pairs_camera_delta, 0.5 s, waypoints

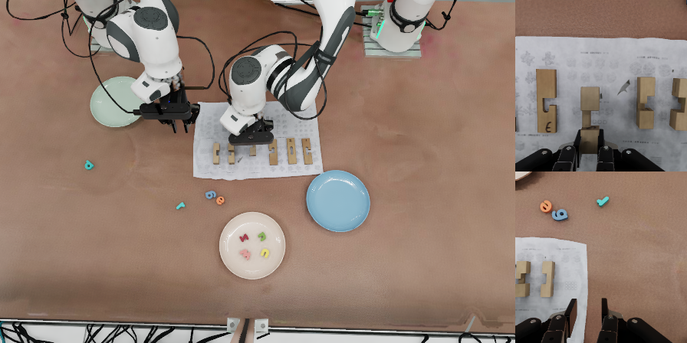R -229 -129 990, -1 56 83, -100 1 -2, 31. L -17 -111 1074, 2 35 94, -100 5 0, 20. Camera 1043, 0 -31 -95

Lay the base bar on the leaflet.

R: position x=-29 y=-7 z=-9 rotation rx=-0.3 ry=+0.4 rz=-0.7 grip=+1 | L: position x=-20 y=+20 z=+33 rotation rx=-1.6 ry=-0.4 rz=+0.2 grip=-20
